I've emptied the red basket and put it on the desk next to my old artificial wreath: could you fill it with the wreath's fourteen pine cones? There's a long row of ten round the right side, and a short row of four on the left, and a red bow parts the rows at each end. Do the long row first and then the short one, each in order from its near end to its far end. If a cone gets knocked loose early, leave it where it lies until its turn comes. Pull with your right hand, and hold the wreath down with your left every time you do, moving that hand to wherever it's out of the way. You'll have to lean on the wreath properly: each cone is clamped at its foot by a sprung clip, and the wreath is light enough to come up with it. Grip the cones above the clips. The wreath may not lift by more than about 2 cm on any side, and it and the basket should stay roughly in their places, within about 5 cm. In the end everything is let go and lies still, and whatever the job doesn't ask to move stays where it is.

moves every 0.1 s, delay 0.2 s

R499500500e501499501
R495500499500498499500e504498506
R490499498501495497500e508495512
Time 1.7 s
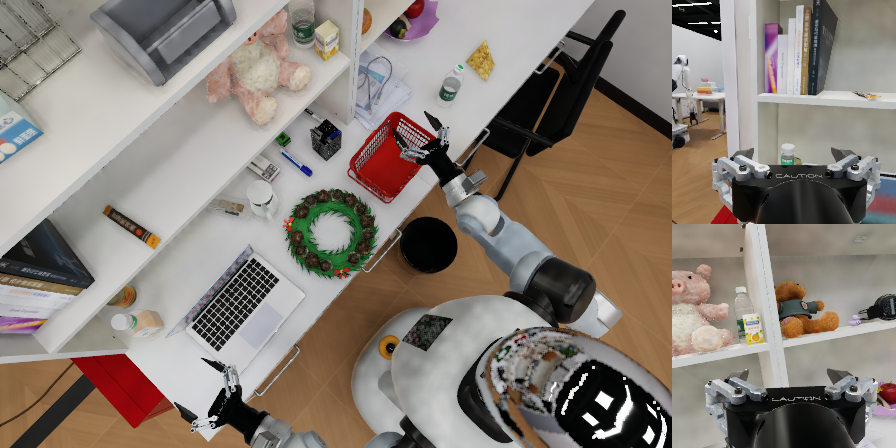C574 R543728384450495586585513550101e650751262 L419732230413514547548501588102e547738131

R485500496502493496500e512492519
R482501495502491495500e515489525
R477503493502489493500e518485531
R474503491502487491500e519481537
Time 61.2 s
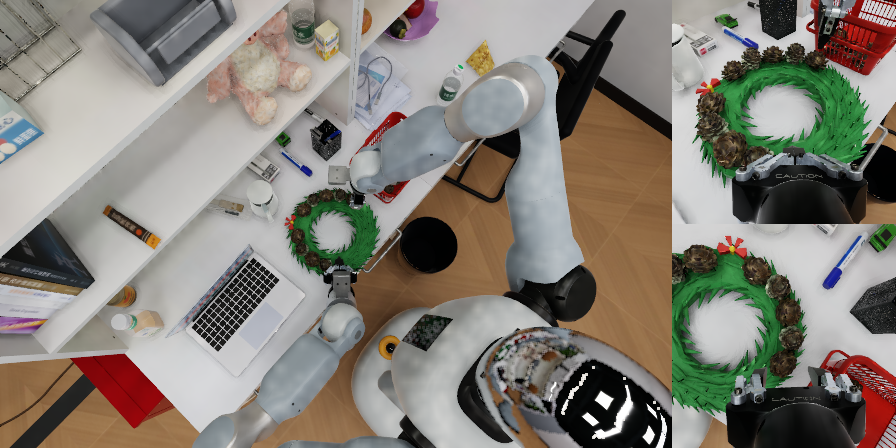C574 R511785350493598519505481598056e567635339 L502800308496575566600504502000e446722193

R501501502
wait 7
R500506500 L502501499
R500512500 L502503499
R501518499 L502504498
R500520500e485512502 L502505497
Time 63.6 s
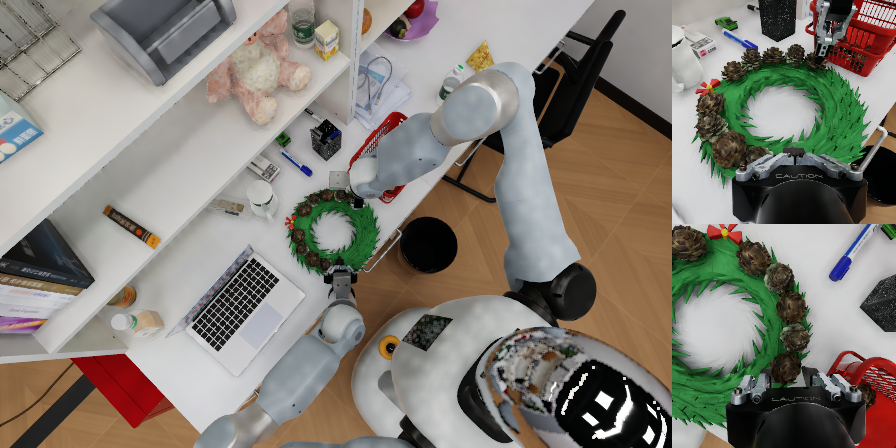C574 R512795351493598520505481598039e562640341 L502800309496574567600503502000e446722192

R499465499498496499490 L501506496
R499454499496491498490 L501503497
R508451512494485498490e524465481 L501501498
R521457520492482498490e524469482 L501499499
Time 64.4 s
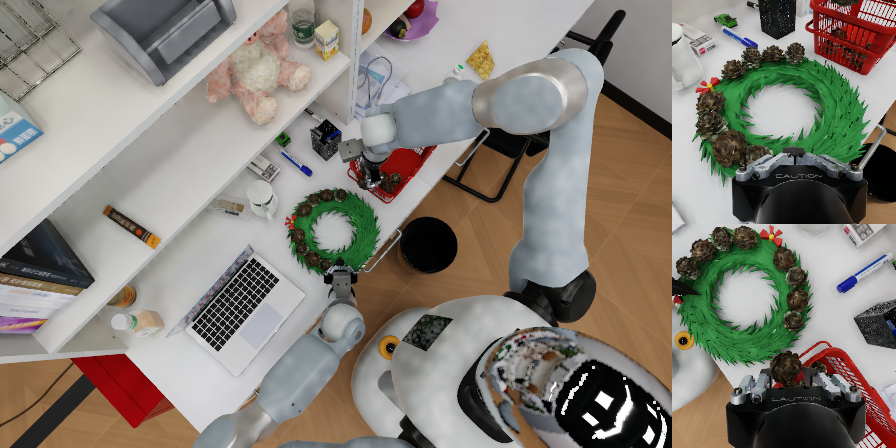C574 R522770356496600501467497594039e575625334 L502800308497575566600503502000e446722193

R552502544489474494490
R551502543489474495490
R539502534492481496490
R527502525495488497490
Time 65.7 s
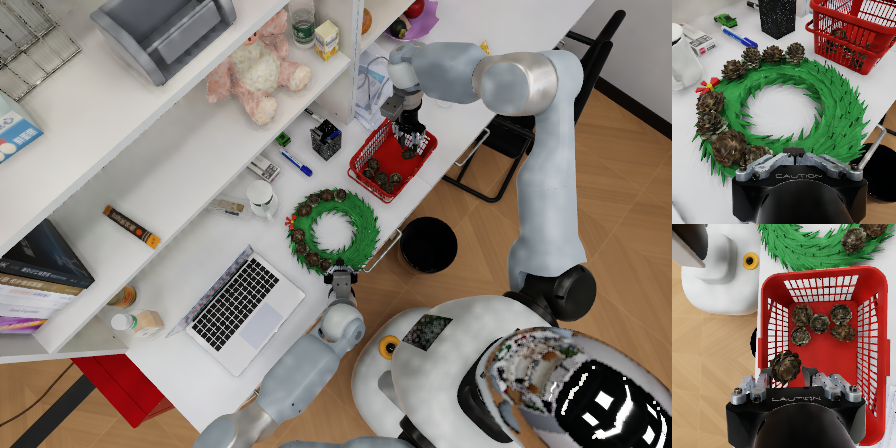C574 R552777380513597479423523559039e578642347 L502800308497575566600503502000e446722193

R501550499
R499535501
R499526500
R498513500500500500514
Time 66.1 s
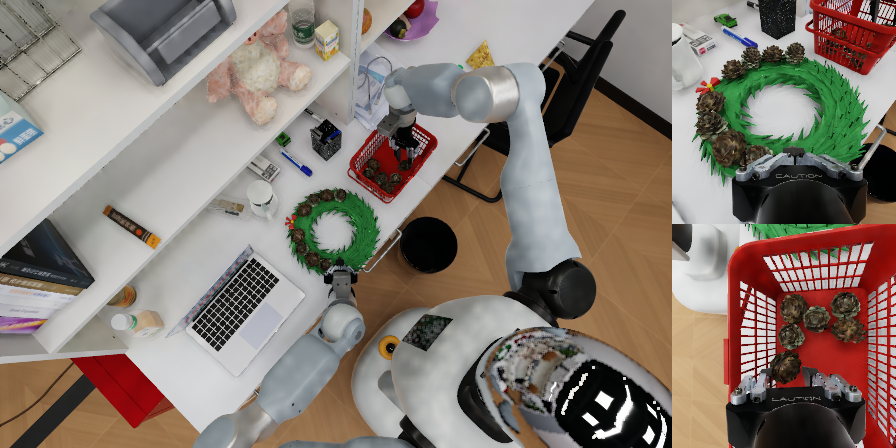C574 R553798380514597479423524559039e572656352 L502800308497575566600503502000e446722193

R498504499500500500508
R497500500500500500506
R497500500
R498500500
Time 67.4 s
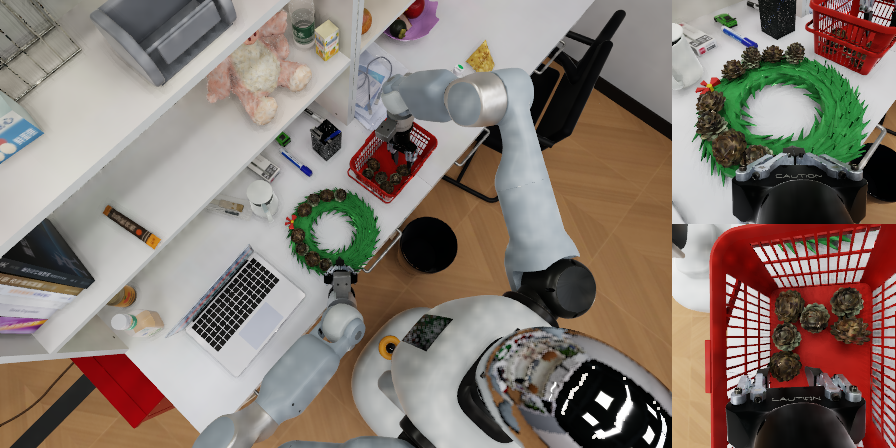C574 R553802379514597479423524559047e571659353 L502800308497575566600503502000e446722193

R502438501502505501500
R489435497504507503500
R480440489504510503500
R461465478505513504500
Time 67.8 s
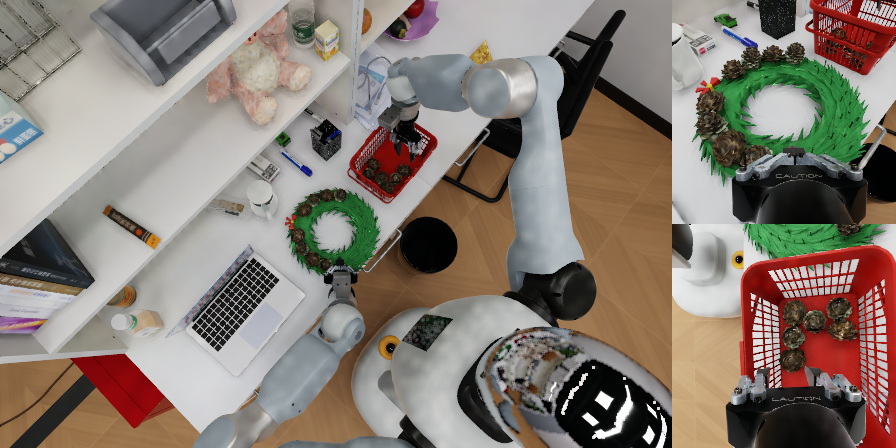C574 R551783379511597481426521564047e576645349 L502800308497575566600503502000e446722193

R446487472507516505500
R441499464507516505500
R440499465507516505500
R440500466507516505500
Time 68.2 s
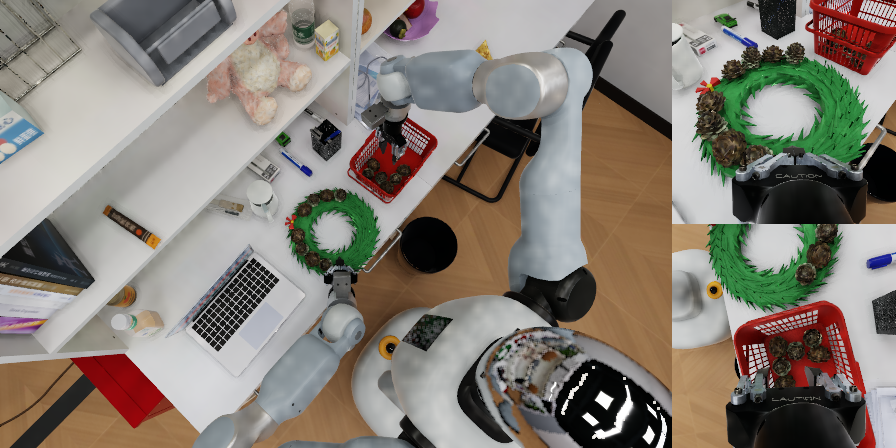C574 R534772371501599488442511580047e576633341 L502800308497575566600503502000e446722193

R440501466507516505500
R452516472505512504500e478509498
R464532477504508503500
R483537486502505501500
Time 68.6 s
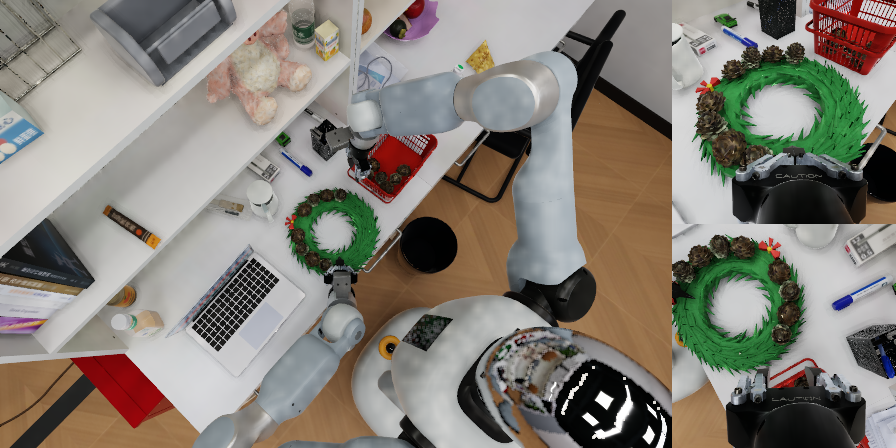C574 R509773359492600499463498593047e569631337 L502800308497575566600503502000e446722193

R492532491500502500500
R497518499
R498506500
R498499501
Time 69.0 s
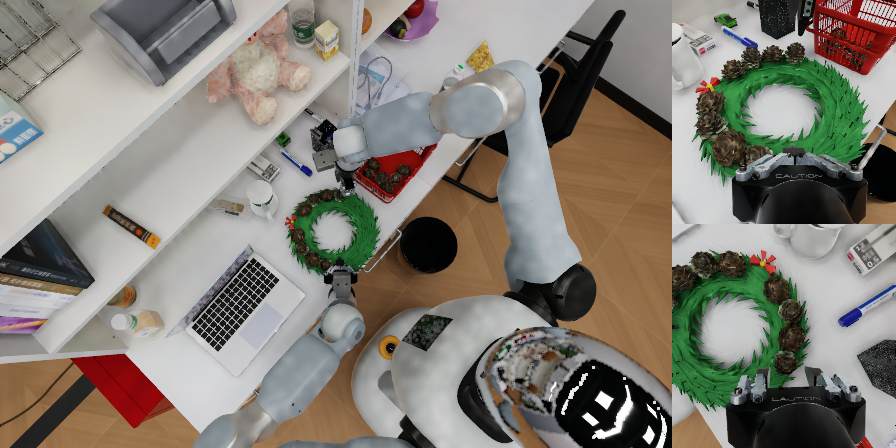C574 R502785354491600502470495595047e562638340 L502800308497575566600503502000e446722193

R498499501
R498499501
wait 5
R500506500 L500501500
R501511500 L500503500
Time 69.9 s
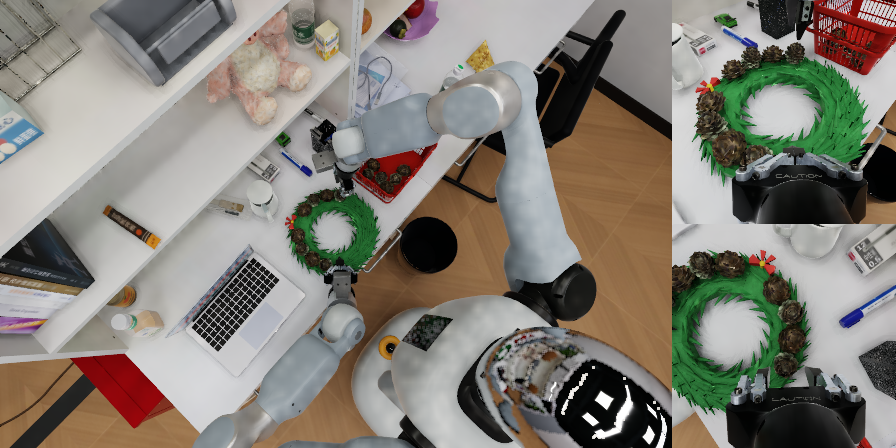C574 R501786354491600503470495595047e561639340 L502800308497575566600503502000e446722192

R503518499 L500504499
R502521499 L500506498
R502520499 L500507497
R502517499 L500508497
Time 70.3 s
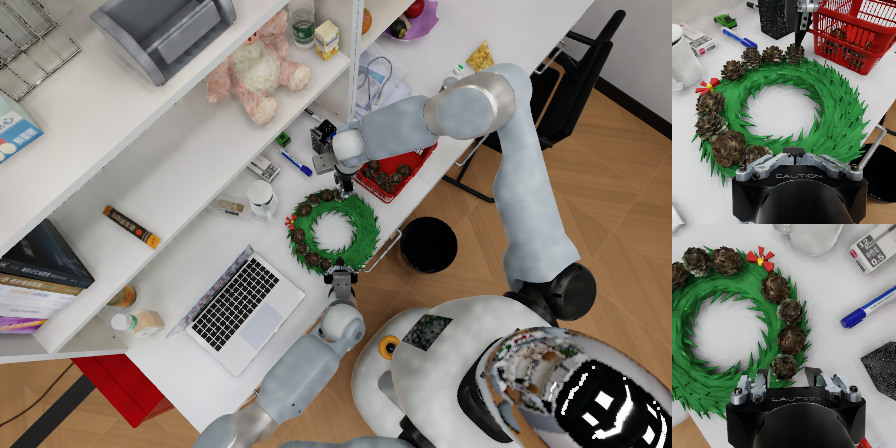C574 R501790355490599503470494595047e560642341 L502800308497575566600503502000e446722192

R501510499500500500471 L500508497
R501505499500500499471 L500508496
R501501499500500499479 L500508496
R501501500500500500487 L500508496
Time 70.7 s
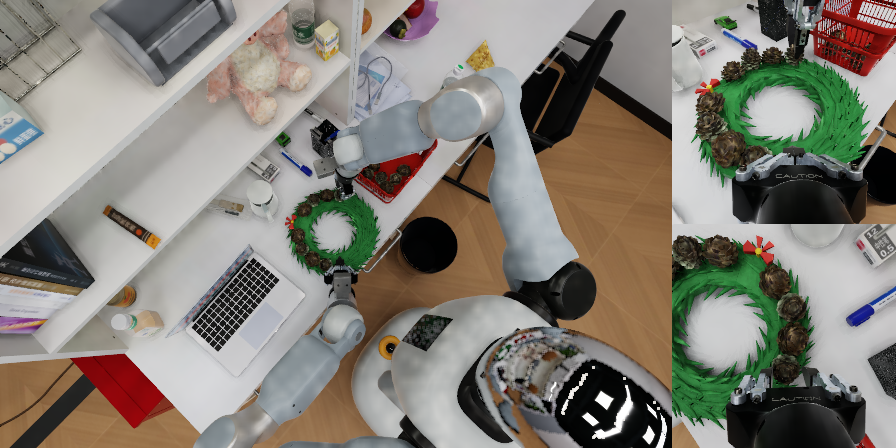C574 R501795355490599503470494595036e558646342 L502800308497574567600503502000e446722192

R501501500500500500487 L500508496
R501501500500500500487 L500508496
R501494500 L500508496
R501488500 L500508496
R501481501 L500508496
R501478501 L499508496
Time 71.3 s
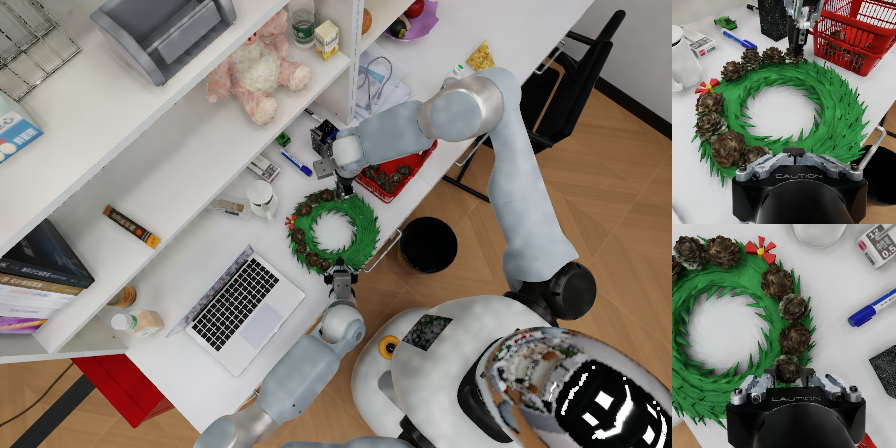C574 R501794354491600503469494595032e558645342 L502800308497574567600503502000e446722192

R502467501501498500490 L499506497
R502456501502495501490 L500503498
R511452512505491503490 L500501499
R524455523506488504490 L499499500
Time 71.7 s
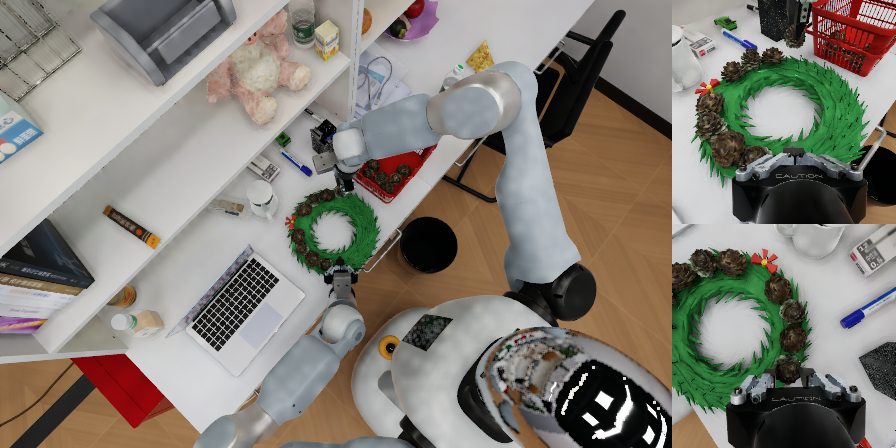C574 R501783354490599503467493594032e563637339 L502800308497574567600503502000e446722192

R538474534506486504490
R544490542507485505490
R551501543507485504490
R549502544507486504490
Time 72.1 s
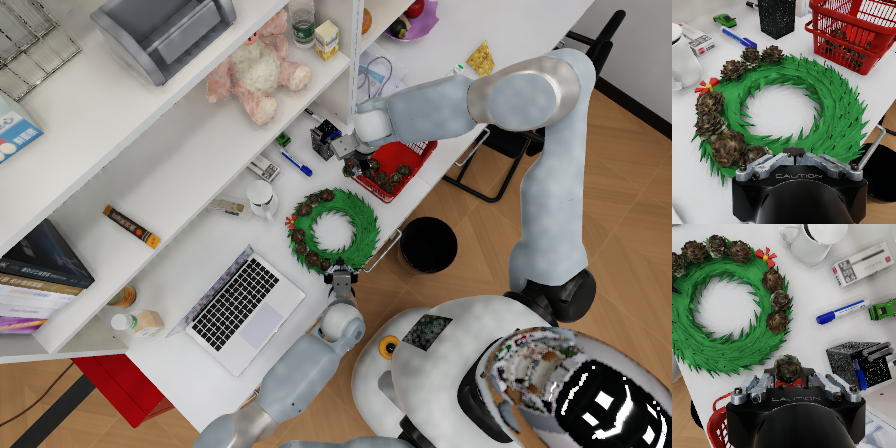C574 R510769365482598510450482584032e576627336 L503800308497575566600503501000e446722193

R547502544507486504490
R547502545507486504490
R537501535505491503490
R527500524503495502490
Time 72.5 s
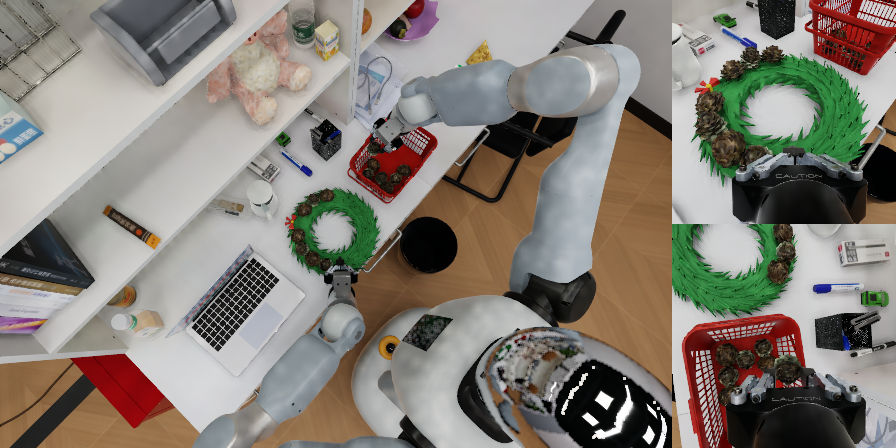C574 R529770382472595515433470568032e590627339 L503800308497575566600503501000e446722193

R512499511502497501490
R505500505
hold
hold
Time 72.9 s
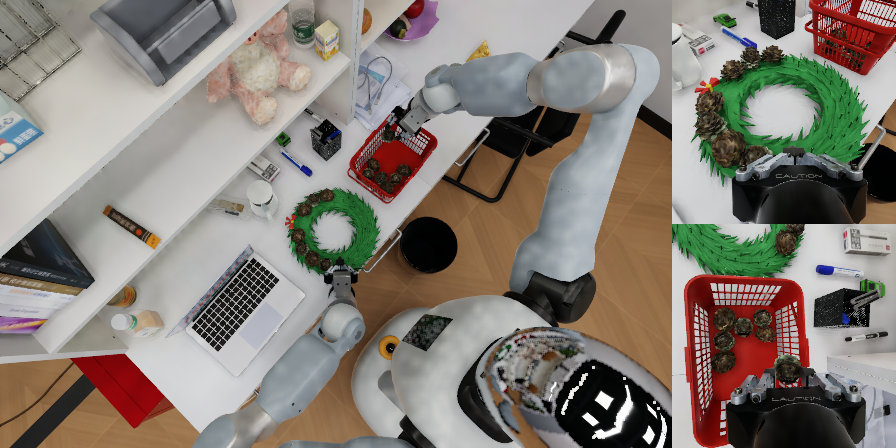C574 R537770391468593517429465561032e596628340 L503800308497575566600503501000e446722193

hold
R501512500
R501524499500499499490
R501547498
R500563499
R503562497
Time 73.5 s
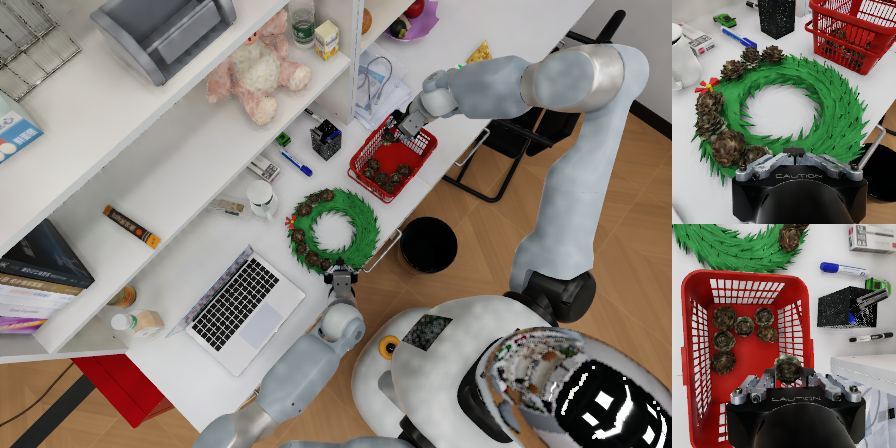C574 R537777391468593517428465560032e594632343 L503800308497575566600503501000e446722193

R503552498
R501536501
R502527500
R500513501500500500514
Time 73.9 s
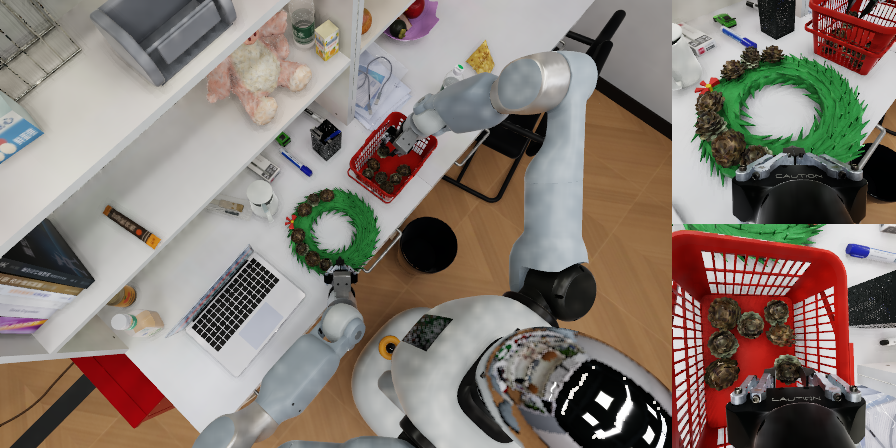C574 R537798390469594516428465560032e587646351 L503800308497575566600503501000e446722193

R500505500500500500508
R500500501500500500506
hold
hold
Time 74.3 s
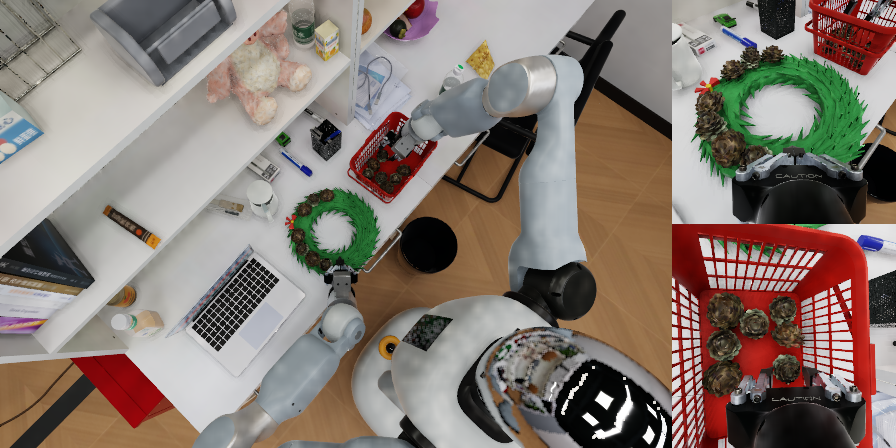C574 R537803390469594516428466560040e586650353 L503800308497575566600503501000e446722193

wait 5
R500489500
R500477500499501500500
R499454501499502500500
R500438501499503499500
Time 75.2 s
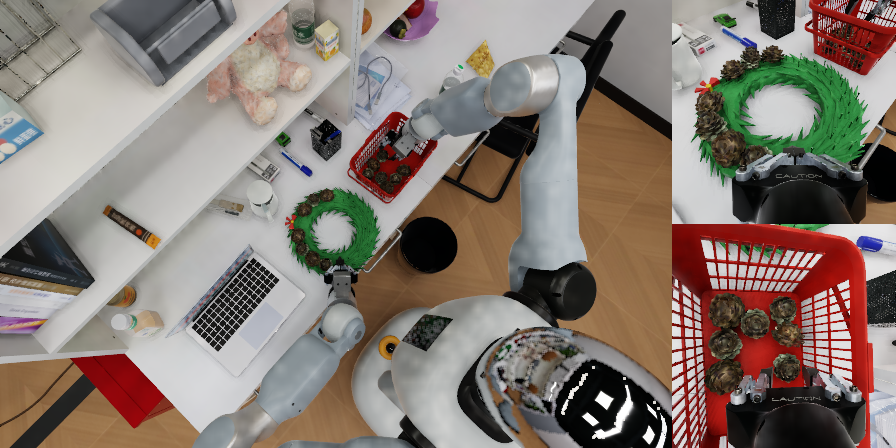C574 R537801390469594516428466561040e587648352 L503800308497575566600503501000e446722193

R490433495499504499500
R482437489498505498500
R465462473496507497506
R450483464495509496506
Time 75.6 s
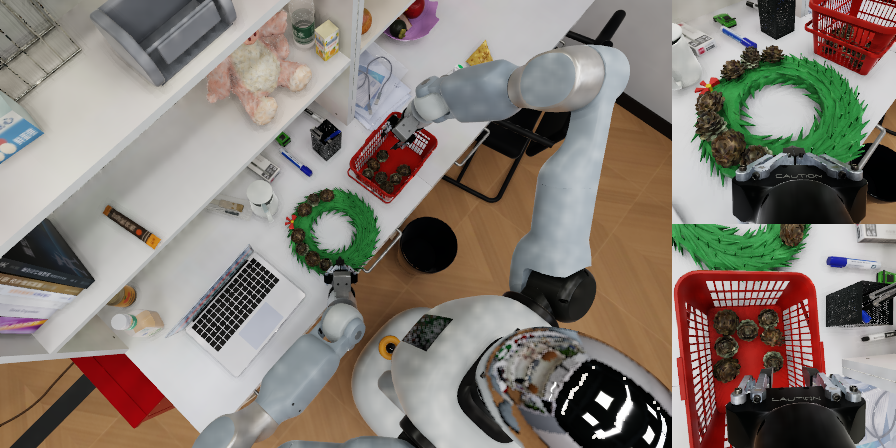C574 R536778388472595514431470566040e591634344 L503800308497575566600503501000e446722193

R445498454493508495509
R445500455494508495506
R445502457494510495510
R445504456493511494508
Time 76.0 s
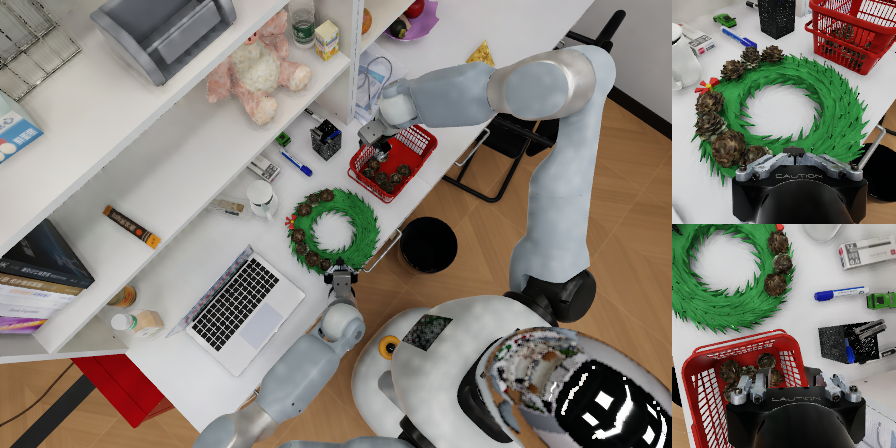C574 R517771374480597510439480577047e580629339 L503800308497575566600503501000e446722193

R452520463494509495505
R457533469495507496500e461534507
R475536480497505497500e474534510
R482530487498503499500
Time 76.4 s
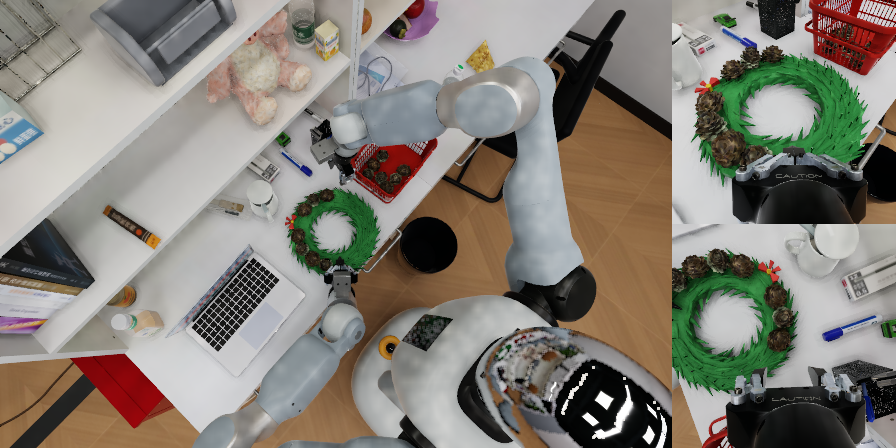C574 R497776358488599503450491586056e563634337 L503800308497575566600503501000e446722193

R493516495
R497506498
R499499501
hold
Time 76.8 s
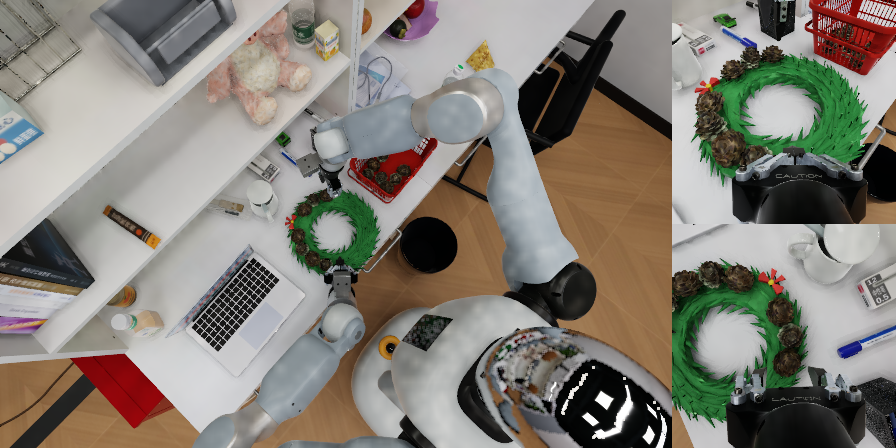C574 R492786354491600501453495588056e556643340 L503800308497575566600503501000e446722193

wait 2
R499506500 L500501500
R500512500 L500503499
R501519499 L499504498
R500521499 L499505498
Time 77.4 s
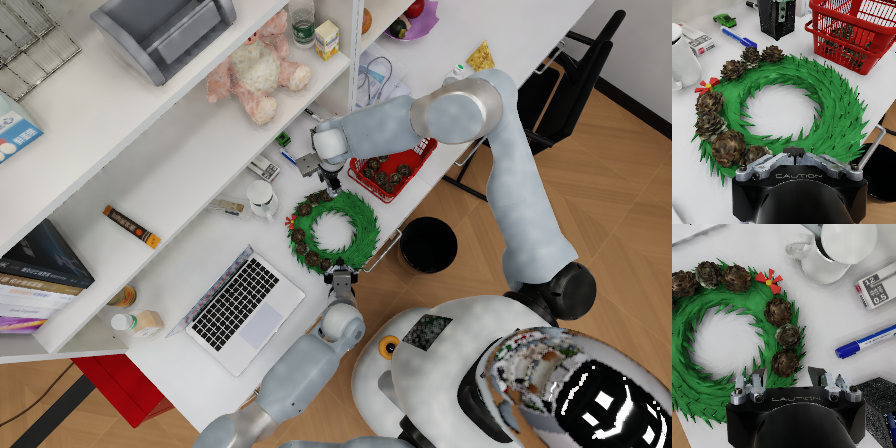C574 R492787354491600501454494588056e555644340 L503800308497575566600503501000e446722193

R500520499500500500496 L499507497
R500517499e500515507 L500508496
R499509499500500500463e502510506 L499508496
R500503500499500500465 L499508496
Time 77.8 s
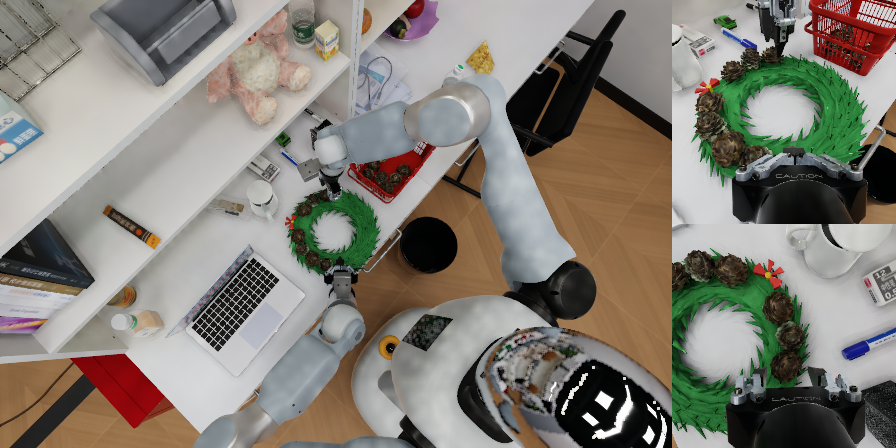C574 R492794354491600502454494588054e553649341 L503800308497574567600503501000e446722192

R499500501500500501475 L499508496
R500501500500500500481 L499508496
R500501499500500500481 L499508496
R500500500499500500481 L499508496
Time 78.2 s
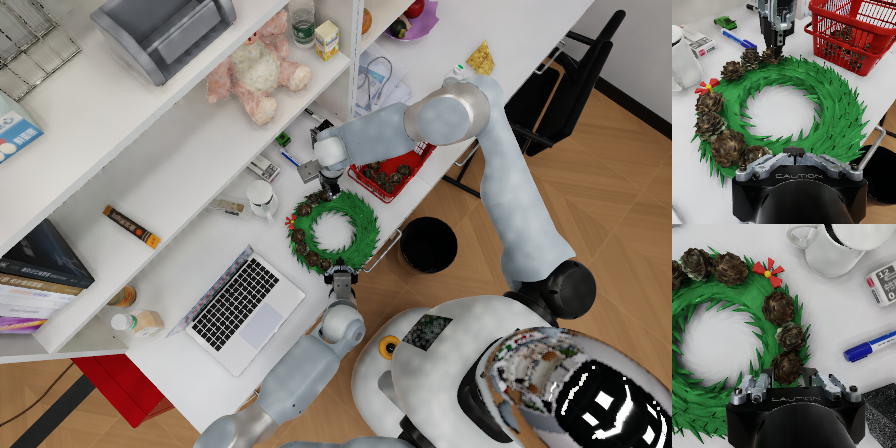C574 R492796354490600502454494588038e554651343 L503800308497574567600503501000e446722192

R501494500 L499508496
R500487499 L499508496
R500481500 L499508496
R501478500 L499508496
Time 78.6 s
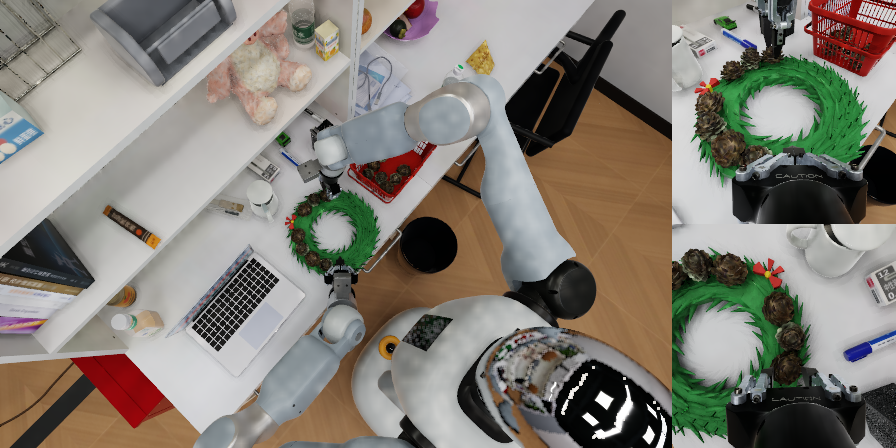C574 R492795354491600501454495588038e555650343 L503800308497574567600503501000e446722192

R507468504501497500490 L499506497
R513457508501494500490 L499503498
R525453516501492500490 L499501499
R535455521500490500490 L499499500
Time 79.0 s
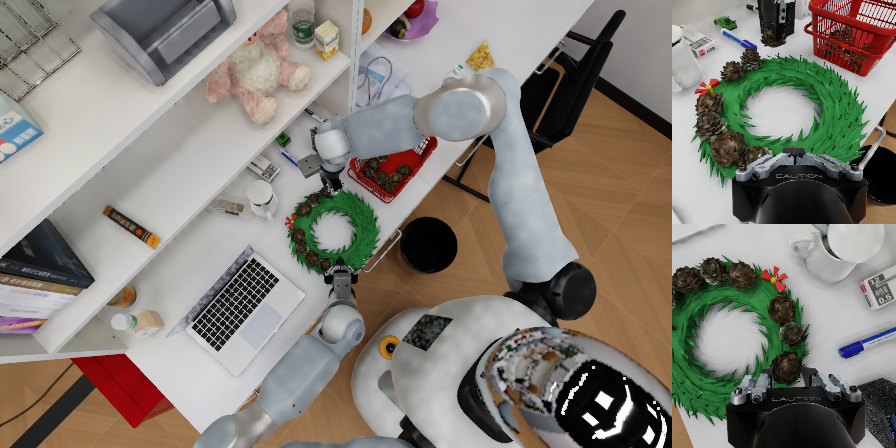C574 R493784354491600501451495587038e559643341 L503800308497574567600503501000e446722192

R548472527500489500490
R554487531501489500490
R561499531500490499490
R559501530499490500490
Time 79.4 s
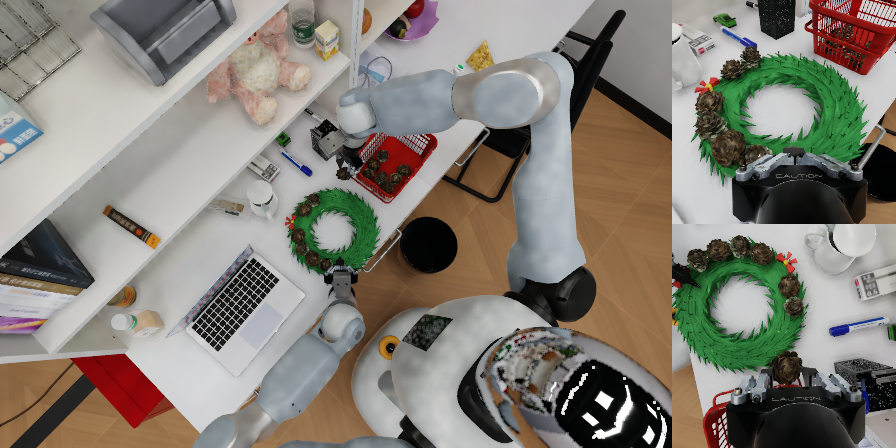C574 R508769363490600500437494577038e573632339 L503800308497575566600503501000e446722193

R558502530500491500490
R557502530500491500490
R543501523500493500490
R531501518500496499490
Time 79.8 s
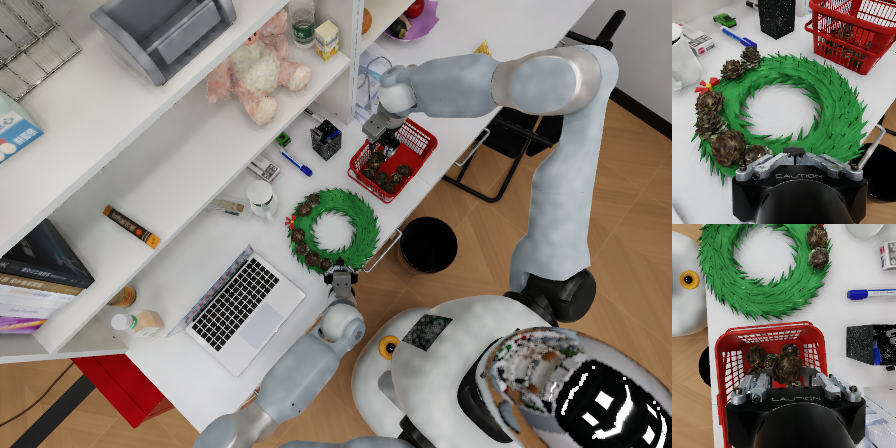C574 R531770374490600498425494566038e586631342 L503800308497575566600503501000e446722193

R514499508
R506500504
hold
hold
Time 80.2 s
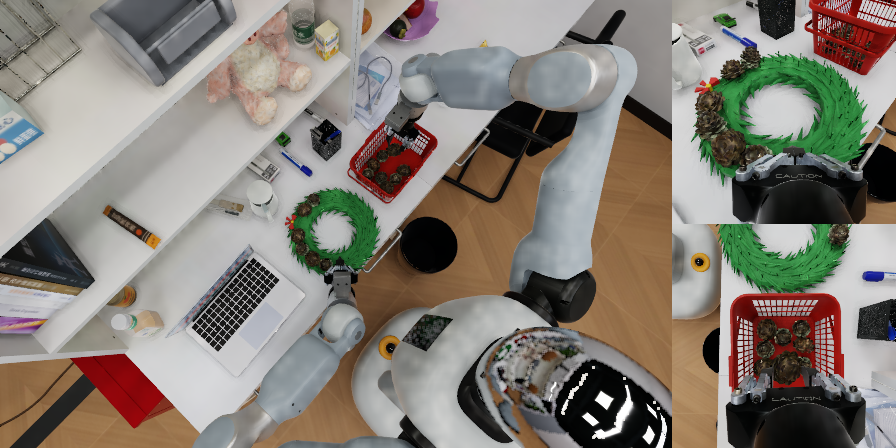C574 R541770380491600497422495562038e592632343 L503800308497575566600503501000e446722193

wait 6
R500511501
R500524501
R500547499
R500562499
R502561497
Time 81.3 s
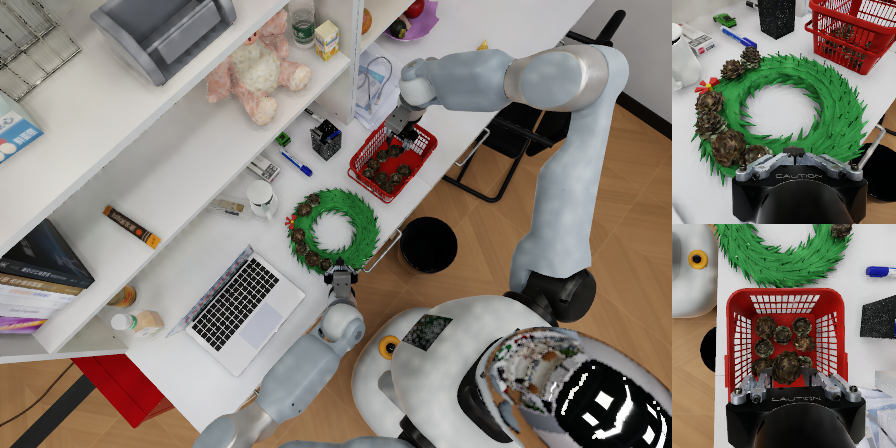C574 R541777381491600498422494562038e590635345 L503800308497575566600503501000e446722193

R501552498
R498536500
R499527499
R497512499500500501514
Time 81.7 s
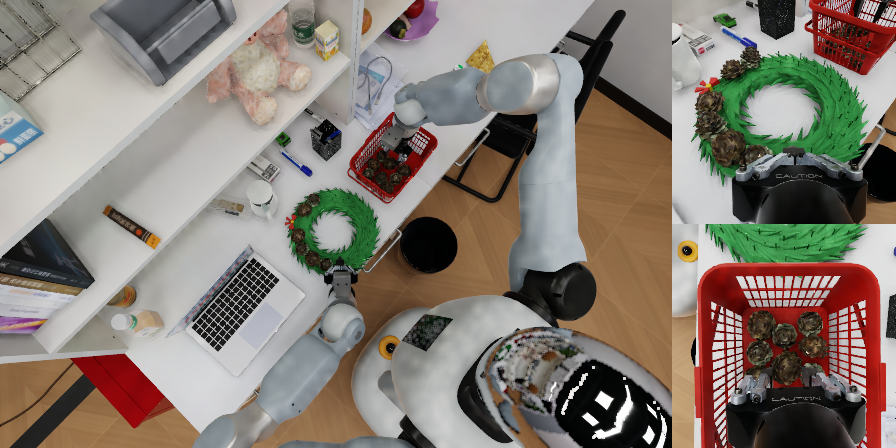C574 R542799381491600497422495562038e583648352 L503800308497575566600503501000e446722193

R498504499500500500508
R498500500500500500506
R498500499
R498500499
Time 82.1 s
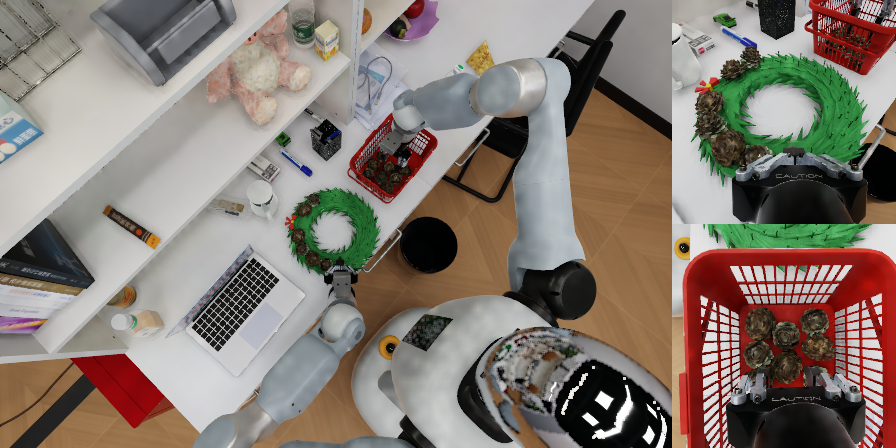C574 R542803381491600497422495562046e582652353 L503800308497575566600503501000e446722193

R498500498
hold
hold
hold
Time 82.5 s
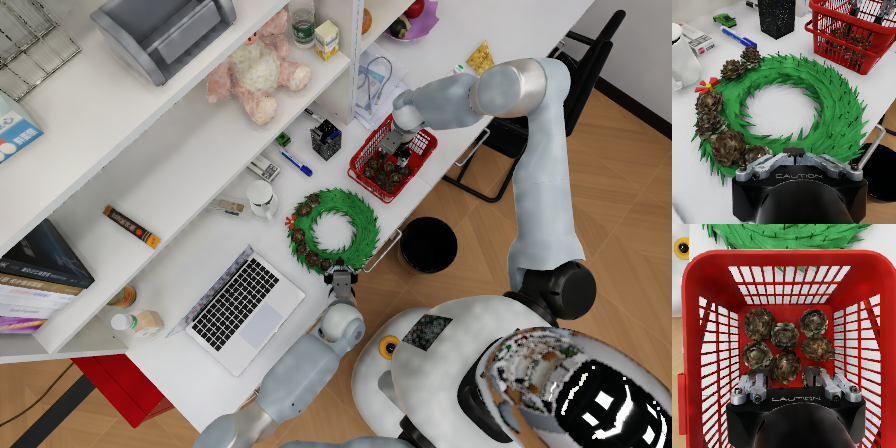C574 R542803381491600497422495562046e582652353 L503800308497575566600503501000e446722193

hold
R500490500
R500479500
R499457502
R501443502
R493437500502501502500
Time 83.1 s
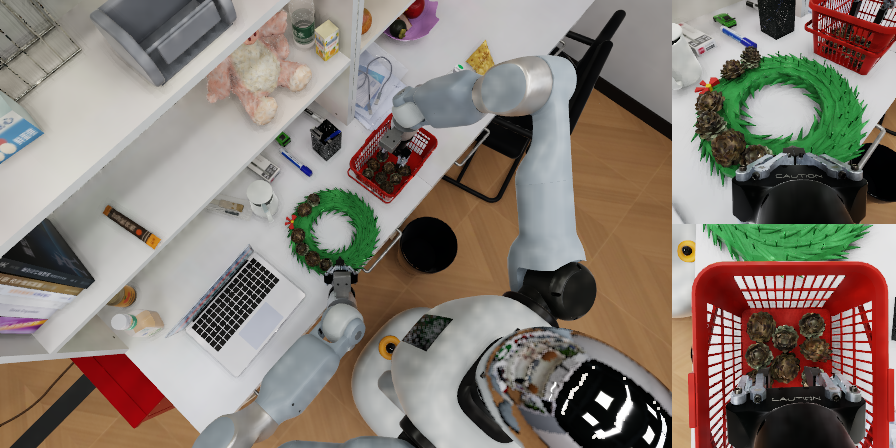C574 R542797380492600497422495562046e583648351 L503800308497575566600503501000e446722193

R489438496
R470459484501501501500
R451479478502502502500
R443494469
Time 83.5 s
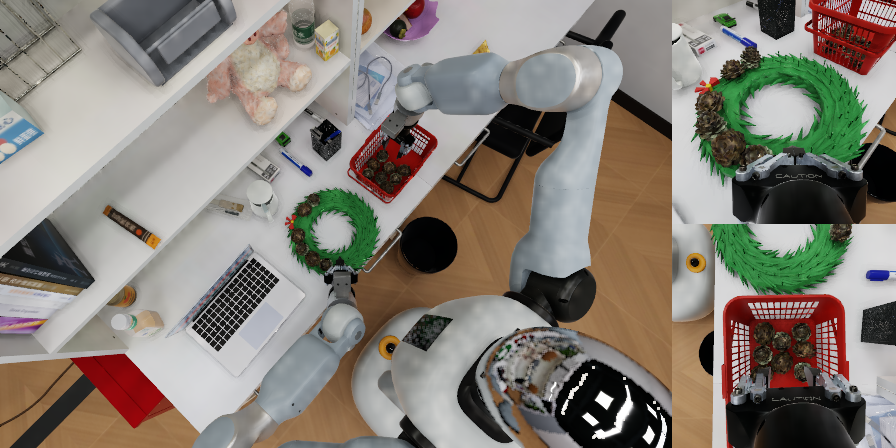C574 R538775378490600498423494563046e588634344 L503800308497575566600503501000e446722193

R443499470501500501500
R441501471501500501500
R441501471501501502500
R441505472
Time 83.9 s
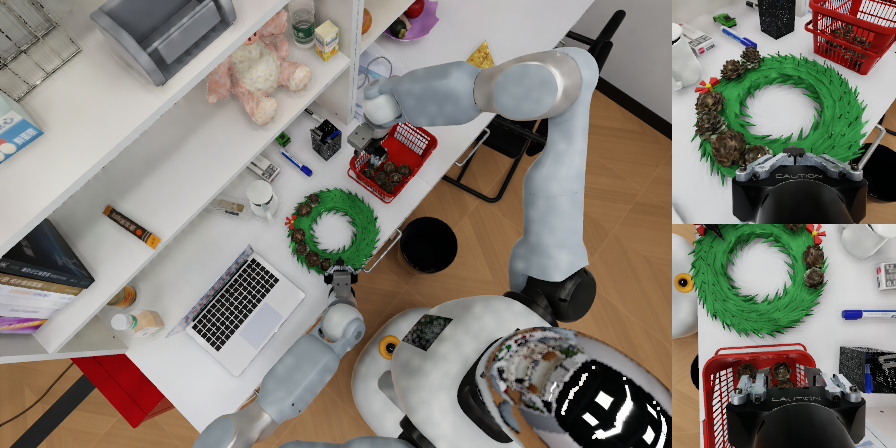C574 R516771367489599500425492565046e577632341 L503800308497575566600503501000e446722193

R442510472501501502500
R447521476
R454530478502501502500
R470531486e481532509
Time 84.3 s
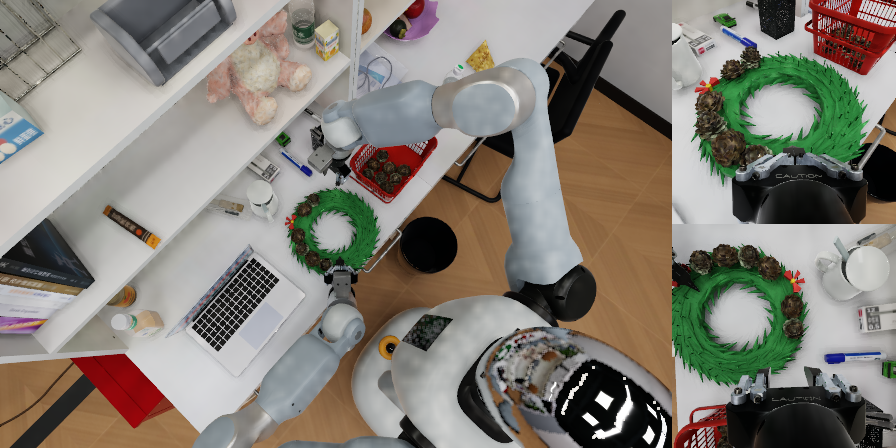C574 R493774355487599501426489567046e562636338 L503800308497575566600503501000e446722193

R483525491e492529513
R491513499
R496503501
R498499503
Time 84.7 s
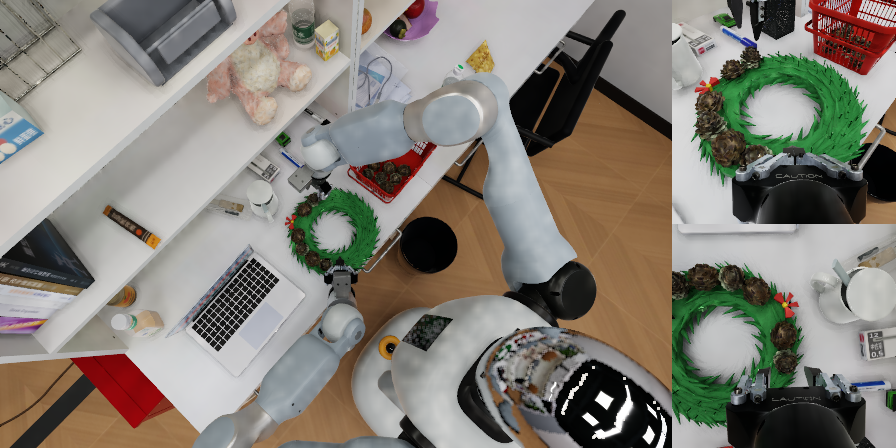C574 R482785350486599503427488567046e554646340 L503800308497575566600503501000e446722193

R499499503
R499499503
R499499503
R499499502
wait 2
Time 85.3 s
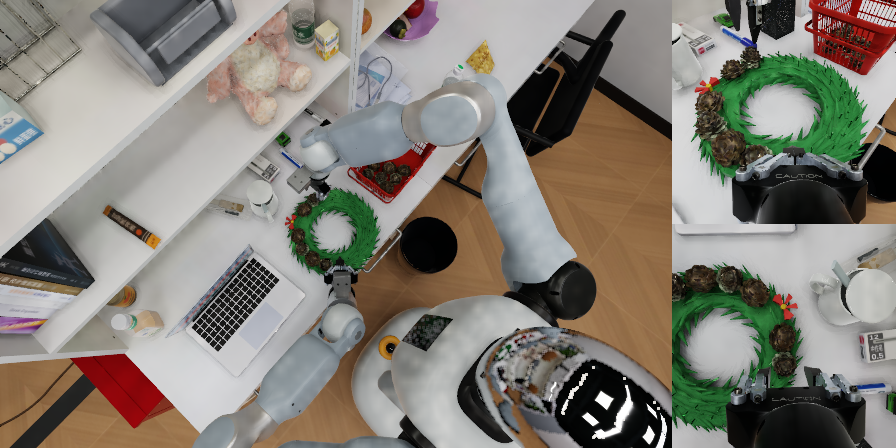C574 R482786350486599503427488567046e553647341 L503800308497575566600503501000e446722193

hold
R500505501 L499501500
R500511500 L499503500
R501519499 L499504499
R502522498e500521510 L499505498
R501520498e502521511 L499507497
R500517497 L499508497
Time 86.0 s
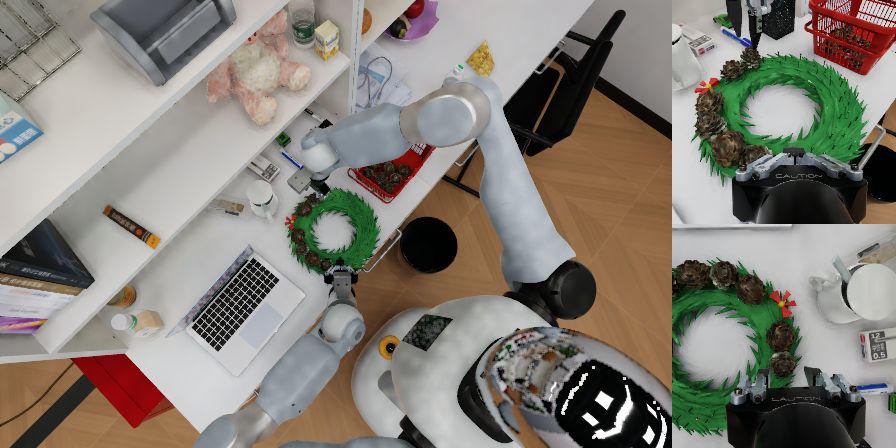C574 R481790351485599504427487567046e553650342 L503800308497575566600503501000e446722192

R499510499499500500472 L499508497
R501504499499500500472 L499508497
R500501499500500500480 L499508497
R499500500500500500487 L499508496
